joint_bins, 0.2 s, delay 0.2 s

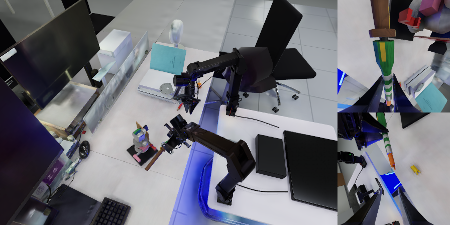R joints 28 96 86 -68 -36 -15, 260 -61 168, -15 58 -80, 66 -54 -52, 35. L joints -34 86 62 -35 -5 -100, 319 103 115, 43 -22 -88, 82 -31 48, 18. Camera 201 627 1023, 16 -60 -79, -97 -26 0

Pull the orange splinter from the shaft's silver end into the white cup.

130 142 142 127 126 118 104 128 128 128 128 128 128 0
